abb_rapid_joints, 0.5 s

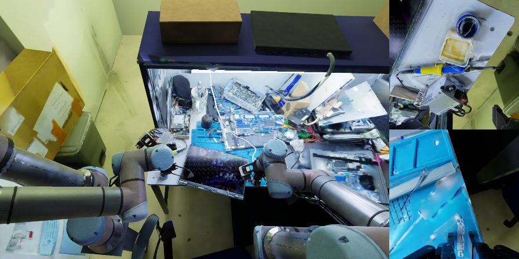R joints 93 -98 149 -141 -90 -72, 283 -243 22, 0 0 -100, -97 25 0, 22. L joints 17 -108 143 -121 -56 -98, 351 214 122, 53 23 -82, -40 92 0, 87. Camera -85 32 992, 54 3 -84, 8 -100 2
T_ROB_R: MoveAbsJ [92.9,-97.9,148.6,-140.6,-90.3,-72.3], vmax, fine, tool0;
T_ROB_R: g_MoveTo 21.7;
T_ROB_L: MoveAbsJ [17.0,-107.8,143.2,-120.7,-55.9,-97.5], vmax, fine, tool0;
T_ROB_L: g_MoveTo 87.1;

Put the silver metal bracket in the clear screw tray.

T_ROB_R: MoveAbsJ [92.9,-97.1,148.8,-141.6,-90.3,-72.2], vmax, fine, tool0;
T_ROB_R: g_MoveTo 21.6;
T_ROB_L: g_MoveTo 87.4;
